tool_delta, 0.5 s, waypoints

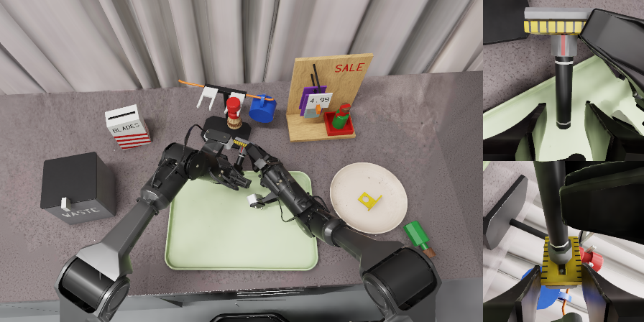R 16 737 410, -59 2 81, -37 -90 -25, 37. L -39 762 353, 37 89 28, 84 -19 -50, 37. Camera 848, -2 89 46, 100 2 0

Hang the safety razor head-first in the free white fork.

R500501500500500500490 L496498508500499499468
